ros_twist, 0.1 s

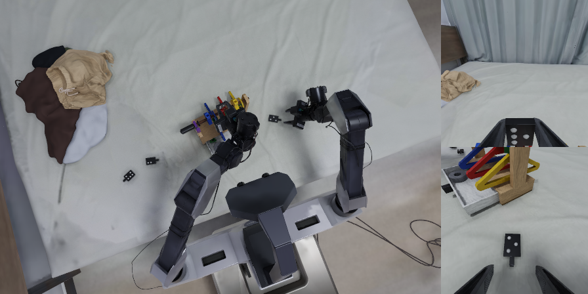R 373 -296 62, 30 49 -82, 86 -52 1, 46. L 454 -28 278, 89 12 -44, 13 -99 0, 29. Camera 173 82 1302, 14 -5 -99, -34 -94 0

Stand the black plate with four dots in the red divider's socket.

right_twist: {linear: {x: 0.000, y: 0.000, z: 0.000}, angular: {x: 0.00, y: 0.00, z: 0.00}}
right_gripper: {position: 0.048}
left_twist: {linear: {x: 0.000, y: 0.001, z: -0.021}, angular: {x: 0.00, y: 0.00, z: 0.00}}
left_gripper: {position: 0.000}
